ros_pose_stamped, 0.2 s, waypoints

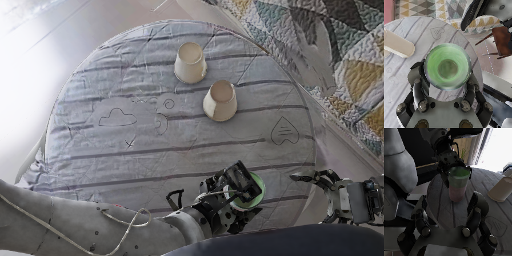R 244 -173 119, 0 100 -4, 100 0 1, 102. L 282 -82 95, 41 -67 -62, -86 -50 -3, 79. Camera 192 28 1028, 24 -2 -97, -10 -99 0
right_pose: {position: {x: 0.2445, y: -0.1729, z: 0.1191}, orientation: {x: -0.507, y: -0.512, z: -0.493, w: 0.488}}
right_gripper: {position: 0.1023}
left_pose: {position: {x: 0.2816, y: -0.0816, z: 0.0950}, orientation: {x: 0.777, y: -0.455, z: 0.384, w: 0.204}}
left_gripper: {position: 0.0792}

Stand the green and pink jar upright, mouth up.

right_pose: {position: {x: 0.2439, y: -0.1724, z: 0.1192}, orientation: {x: -0.508, y: -0.510, z: -0.491, w: 0.490}}
right_gripper: {position: 0.1034}
left_pose: {position: {x: 0.2799, y: -0.0826, z: 0.0872}, orientation: {x: 0.777, y: -0.457, z: 0.384, w: 0.203}}
left_gripper: {position: 0.0502}
